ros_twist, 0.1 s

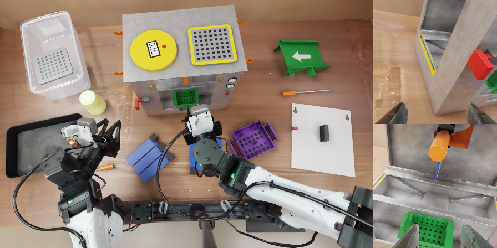R 288 6 204, 95 23 -22, 26 -96 12, 30. L 256 251 182, 90 -31 -29, -23 -93 29, 44. Camera 64 30 783, 30 0 -96, -2 -100 -1

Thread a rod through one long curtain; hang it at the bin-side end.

right_twist: {linear: {x: -0.079, y: -0.031, z: -0.052}, angular: {x: -0.32, y: 0.31, z: 0.54}}
right_gripper: {position: 0.030}
left_twist: {linear: {x: -0.001, y: 0.046, z: -0.040}, angular: {x: -0.25, y: 0.40, z: 0.56}}
left_gripper: {position: 0.044}
